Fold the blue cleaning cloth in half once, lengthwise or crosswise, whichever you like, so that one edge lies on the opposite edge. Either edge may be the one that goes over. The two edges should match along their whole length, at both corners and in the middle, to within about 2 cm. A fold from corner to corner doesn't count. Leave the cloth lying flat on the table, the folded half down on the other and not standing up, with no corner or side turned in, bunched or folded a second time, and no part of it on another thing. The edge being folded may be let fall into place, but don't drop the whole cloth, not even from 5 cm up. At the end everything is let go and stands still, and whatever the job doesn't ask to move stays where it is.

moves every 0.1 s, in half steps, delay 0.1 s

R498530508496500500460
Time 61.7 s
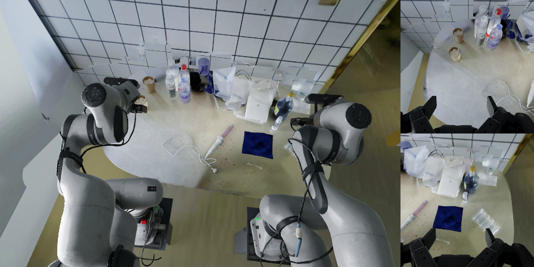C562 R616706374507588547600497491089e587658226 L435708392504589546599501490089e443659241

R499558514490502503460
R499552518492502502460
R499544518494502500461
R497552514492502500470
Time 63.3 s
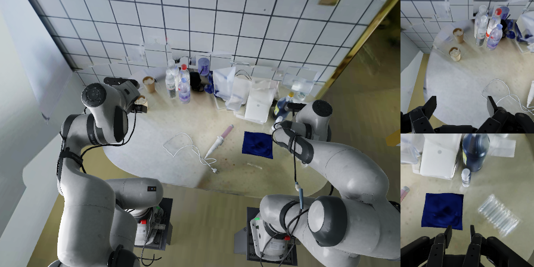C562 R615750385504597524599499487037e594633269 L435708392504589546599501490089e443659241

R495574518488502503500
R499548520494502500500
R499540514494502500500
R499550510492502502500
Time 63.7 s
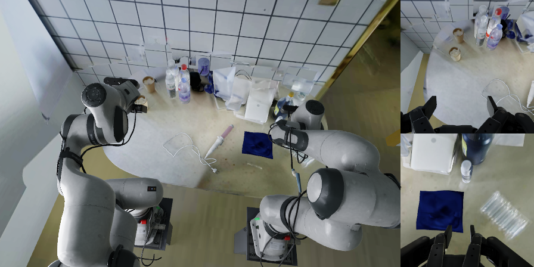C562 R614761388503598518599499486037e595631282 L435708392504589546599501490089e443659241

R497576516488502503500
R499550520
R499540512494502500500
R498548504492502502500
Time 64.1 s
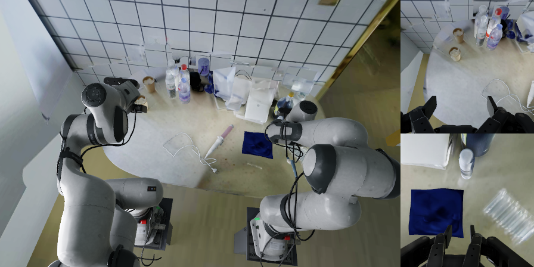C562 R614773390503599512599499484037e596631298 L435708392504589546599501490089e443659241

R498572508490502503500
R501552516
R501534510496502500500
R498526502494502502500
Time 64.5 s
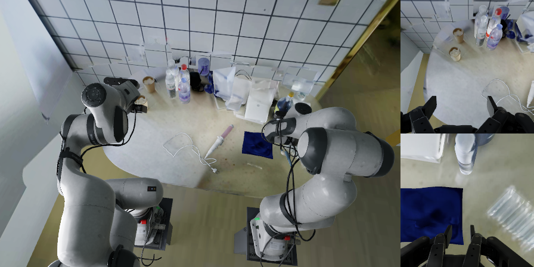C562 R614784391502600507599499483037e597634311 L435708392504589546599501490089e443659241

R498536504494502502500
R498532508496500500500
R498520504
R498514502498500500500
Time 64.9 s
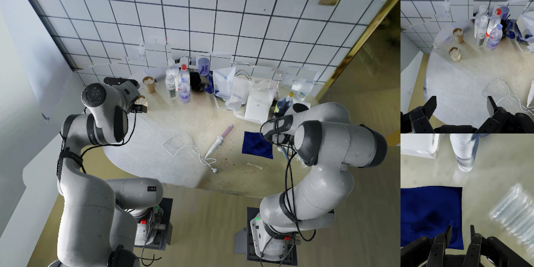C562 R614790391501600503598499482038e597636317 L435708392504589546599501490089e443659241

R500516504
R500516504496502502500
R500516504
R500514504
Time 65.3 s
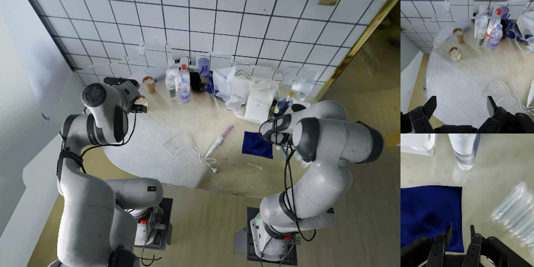C562 R614793392500600501598500481038e597638321 L435708392504589546599501490089e443659241

R500510502
R500506502
R500500502
hold
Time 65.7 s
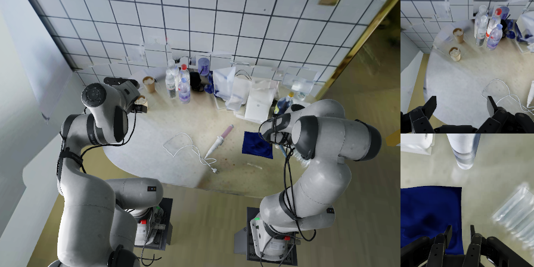C562 R614795392500600501598500481038e597638322 L435708392504589546599501490089e443659241

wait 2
R498506500
R496512500
R496512500
R496512502
R496512504
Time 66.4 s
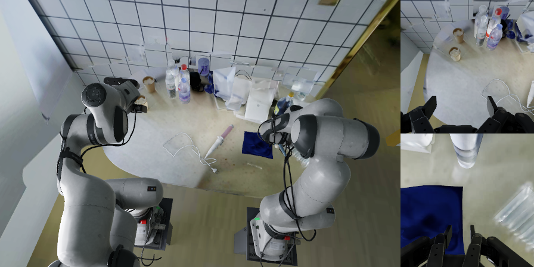C562 R613796392500600501598500482038e597639324 L435708392504589546599501490089e443659241

R496512502498500500500
R498514502
R500512502
R498512500
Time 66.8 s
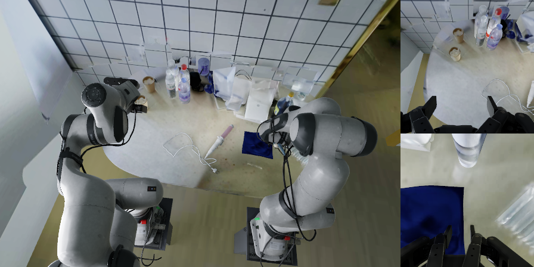C562 R613799392500600500598500482038e597640326 L435708392504589546599501490089e443659241

R500514500
R500514502
R500514502
R500500500
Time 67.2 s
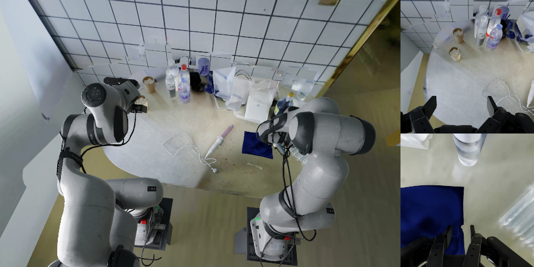C562 R612800392500600500598500482038e597641327 L435708392504589546599501490089e443659241

hold
R500498498
hold
R500500498500500500463
R500502498500500500463
R500502498500500500465
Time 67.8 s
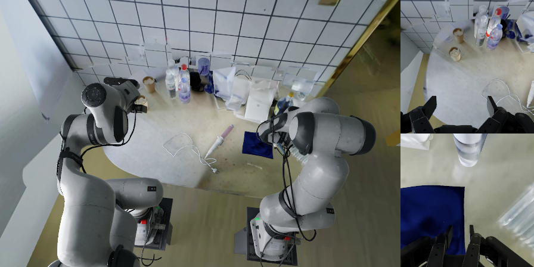C562 R612800392500600500598500482030e597641327 L435708392504589546599501490089e443659241

R502504496500500500475
R498506496500500500484
R496506498500500500491
R498504500498500500491
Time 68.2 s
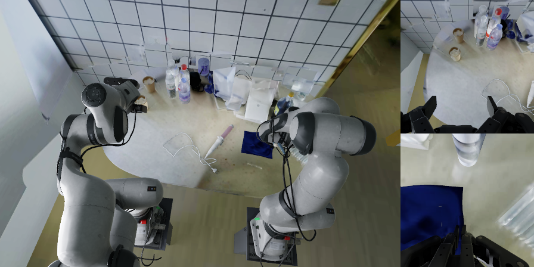C562 R613800392500600500598500482009e597641327 L435708392504589546599501490089e443659241

R498504500498500500491
R498504500
R500504500
hold
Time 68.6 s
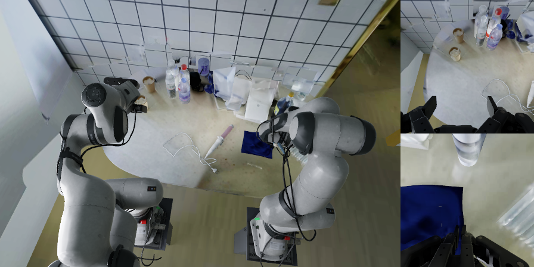C562 R612800392500600500598500482009e597640326 L435708392504589546599501490089e443659241

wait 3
R498486500
R498468500500502498491
R492444500
R488432499500500496491
R474436502500500492491
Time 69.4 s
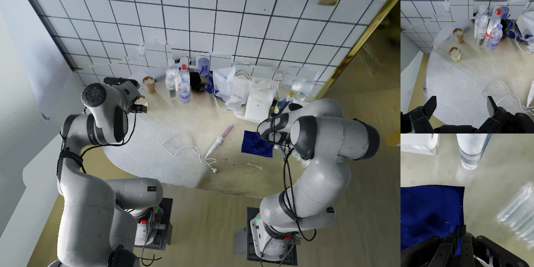C562 R610791393501600500598499481009e596637320 L435708392504589546599501490089e443659241

R462440506499500488491
R448456509497500486491
R446464509495500482491
R459478511497500486491
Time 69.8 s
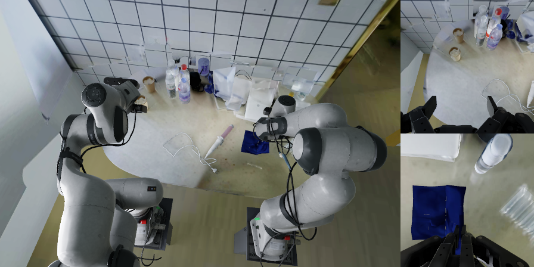C562 R600781394510599498598490482009e593634312 L435708392504589546599501490089e443659241

R455488511497502482491
R451498511497502480491
R447500513497500478491
R449510515497500478491
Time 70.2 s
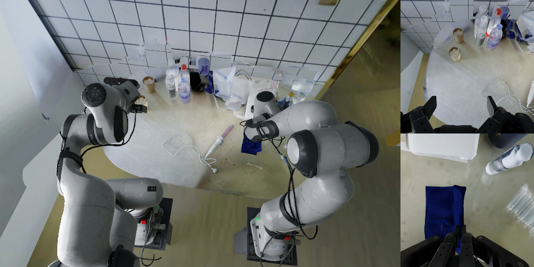C562 R590780396521598496596478482009e589635314 L435708392504589546599501490089e443659241

R459518515497502476491
R455520515497502478491
R463520514497500482491
R481516513499500484491
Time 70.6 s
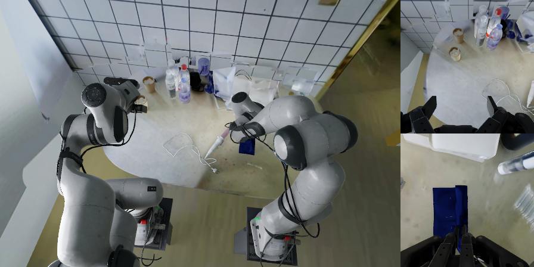C562 R578785398537593493591463483009e582639323 L435708392504589546599501490089e443659241

R483518509499500486492
R482516507499500490492
R493506508500502494491
R498504508500502494491
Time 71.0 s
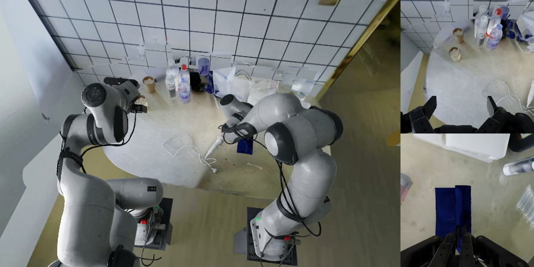C562 R575789399543590492588456483009e578643328 L435708392504589546599501490089e443659241

R496506506
R492510506500500494491
R496510506
R494514506500500496491
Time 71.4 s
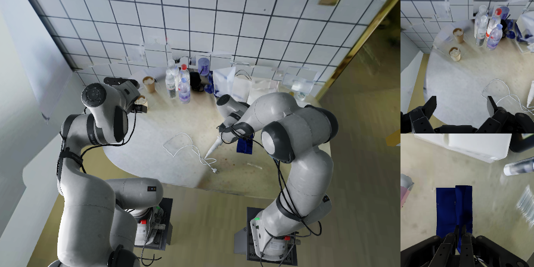C562 R574790399546588491587453483009e576644330 L435708392504589546599501490089e443659241

R492516506500500496491
R492516504
R494516504
R498516504
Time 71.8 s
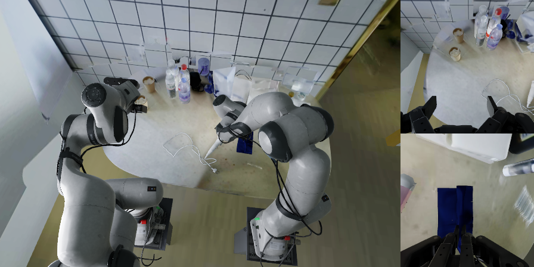C562 R573790399549587491585450484009e575645331 L435708392504589546599501490089e443659241

R500516504
R500516502
R500516502
R500516502
R500516502
R490512505
R482508505
R484508505
R488510505
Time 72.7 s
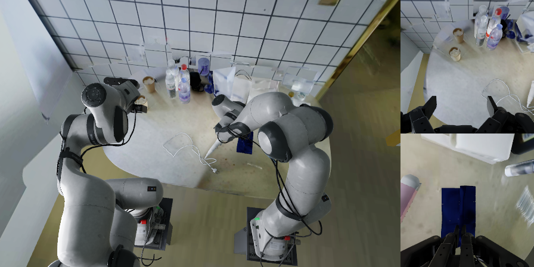C562 R570790400548587491586451484009e574646331 L435708392504589546599501490089e443659241

R494510504
R490512505
R492512504
R494510504
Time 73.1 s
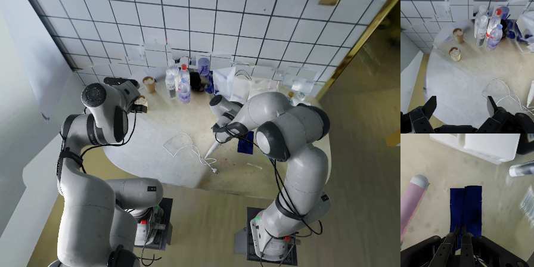C562 R568792400548587491586451484009e573647332 L435708392504589546599501490089e443659241

R490504507
R492500506
R498498504
R502498504
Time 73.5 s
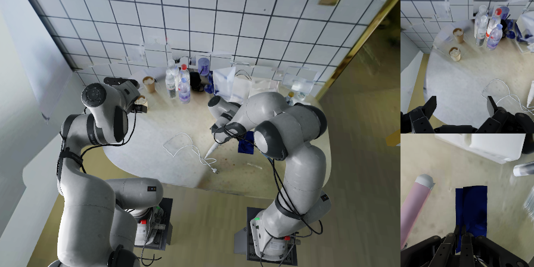C562 R566793400548587491586451484009e572648334 L435708392504589546599501490089e443659241

R502496504
R502496504
R502498504
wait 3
R498498500500500500514
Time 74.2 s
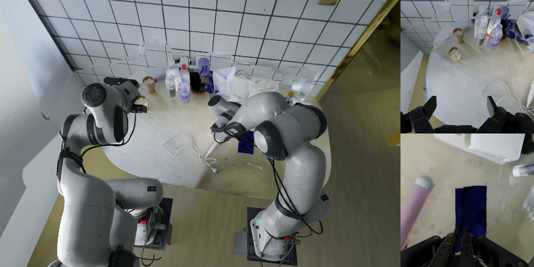C562 R566793401548587491586451484009e572648334 L435708392504589546599501490089e443659241

R496498500500500500507
R492498500500500500521
R490496501500500500513
R490484501500500500526
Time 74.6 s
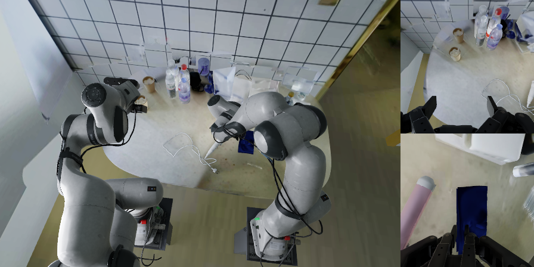C562 R565793401548587491586451484027e572647333 L435708392504589546599501490089e443659241

R490472501500500500518
R494454500503500510540
R496444498503500520540
R505434492506500528540
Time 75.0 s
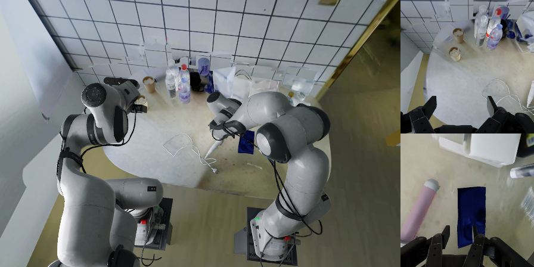C562 R563786402544589492588455483049e574645329 L435708392504589546599501490089e443659241

R509432487506500530536
R515436479506498532527
R522440473506498532518
R530446466506500532510
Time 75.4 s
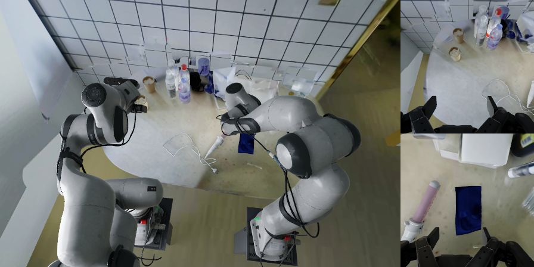C562 R567770399521598497596479481088e585635311 L435708392504589546599501490089e443659241

R532448462506500530500
R530456468506498526500
R526464472505498524500
R511484485503500514500
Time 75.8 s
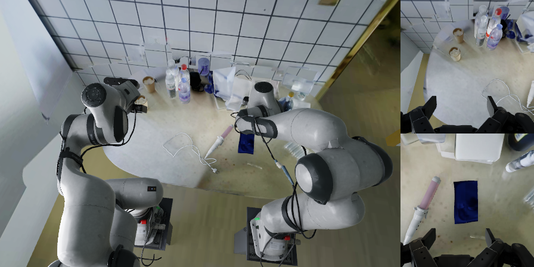C562 R573761393504600500598496481089e591631296 L435708392504589546599501490089e443659241

R502496494
R494504500
hold
hold
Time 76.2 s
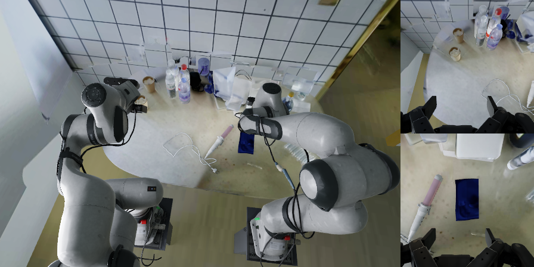C562 R573760392500600501598501481089e592630292 L435708392504589546599501490089e443659241

hold
hold
hold
hold
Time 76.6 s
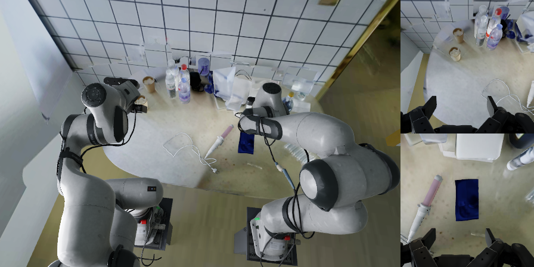C562 R573760392500600501598500481089e592630292 L435708392504589546599501490089e443659241

hold
hold
hold
hold
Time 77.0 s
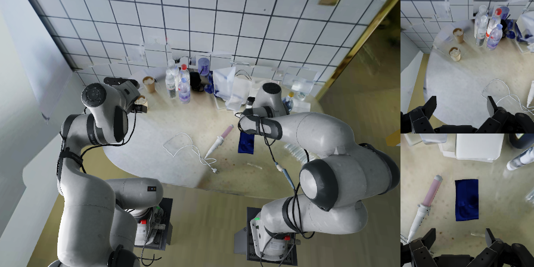C562 R573760392500600501598500481089e592630292 L435708392504589546599501490089e443659241

hold
hold
hold
hold
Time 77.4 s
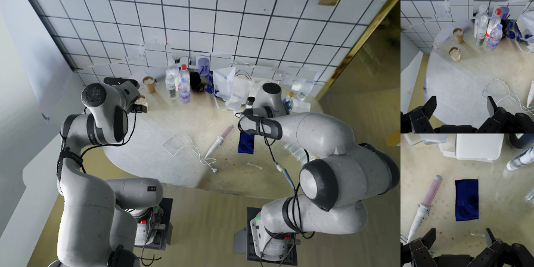C562 R574760392500600501598500481089e592630292 L435708392504589546599501490089e443659241

done
